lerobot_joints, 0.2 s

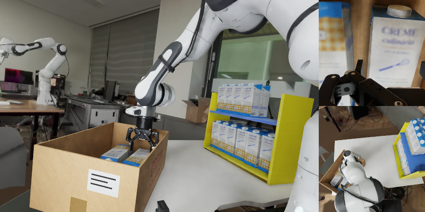R joints 6 40 15 -111 -15 147 -123, 561 219 84, -3 1 -100, -46 -89 1, 87. Camera -176 382 359, 96 -29 -7, -28 -95 12
{"j1.pos": 5.7, "j2.pos": 39.8, "j3.pos": 15.3, "j4.pos": -111.4, "j5.pos": -15.0, "j6.pos": 147.4, "j7.pos": -123.3, "grip.pos": 99}

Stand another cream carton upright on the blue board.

{"j1.pos": 5.6, "j2.pos": 39.1, "j3.pos": 15.1, "j4.pos": -112.6, "j5.pos": -14.5, "j6.pos": 148.0, "j7.pos": -120.9, "grip.pos": 100}
